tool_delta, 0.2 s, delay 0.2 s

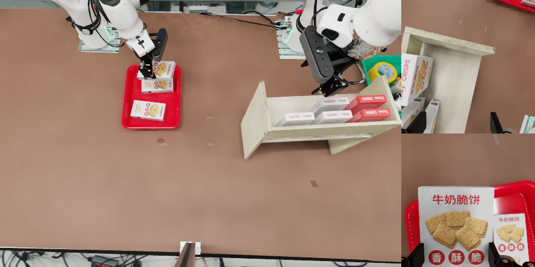R -181 865 573, 22 97 -6, -19 -2 -98, 75. L 304 580 356, -11 99 9, -26 -12 96, 80. Camera 1045, 0 95 32, 100 -1 0

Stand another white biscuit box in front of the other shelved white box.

R509506480496513506499 L557537505486507480499
